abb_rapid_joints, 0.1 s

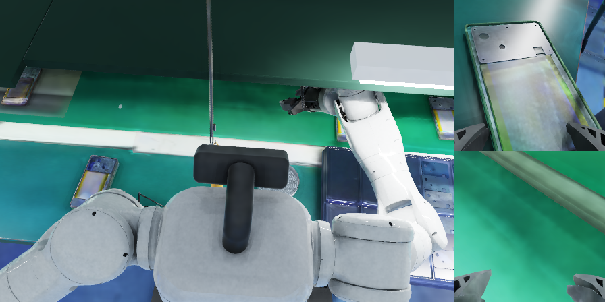R joints -59 -57 65 -88 18 47 36, 569 -116 128, 55 54 -64, 71 -71 0, 57. L joints 135 -38 -89 -127 -13 21 -47, 167 96 16, 9 -75 -66, -93 -30 21, 53. Camera -246 -12 1044, 56 5 -83, 10 -100 0
T_ROB_R: MoveAbsJ [-58.5,-57.4,64.7,-88.2,18.3,46.9,36.5], vmax, fine, tool0;
T_ROB_R: g_MoveTo 56.6;
T_ROB_L: MoveAbsJ [134.7,-38.3,-89.3,-127.4,-13.0,20.6,-47.2], vmax, fine, tool0;
T_ROB_L: g_MoveTo 52.8;

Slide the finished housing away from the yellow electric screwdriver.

T_ROB_R: g_MoveTo 57.2;
T_ROB_L: MoveAbsJ [135.2,-38.4,-89.5,-127.6,-12.9,20.5,-47.0], vmax, fine, tool0;
T_ROB_L: g_MoveTo 51.9;
